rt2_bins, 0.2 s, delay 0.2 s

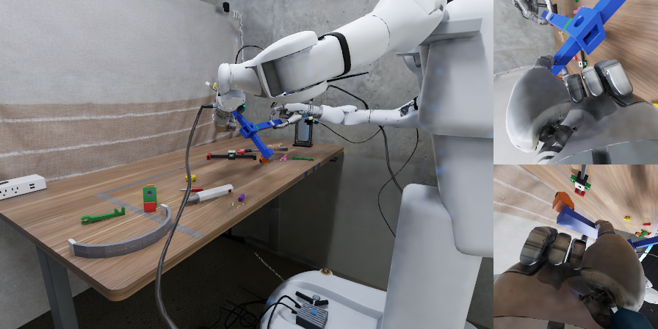R 514 -187 182, 63 37 -68, -70 -11 -71, 25, tips -48 -145 233, -46 -178 233, -20 -142 134, 1 -143 131, 21 -149 123. L 564 33 236, -19 -96 -21, 69 2 -72, 17, tips -62 152 217, -63 179 218, -32 149 122, -11 151 120, 9 157 112. Camera -16 916 329, 50 -82 -27, -85 -52 0

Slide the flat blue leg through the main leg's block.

0 128 128 128 128 128 128 255 128 128 128 128 128 128 128 128 128 128 128 128 128 128 128 128 128 128 128 128 128 255 128 128 128 128 128 128 128 128 128 128 128 128 128 128 128
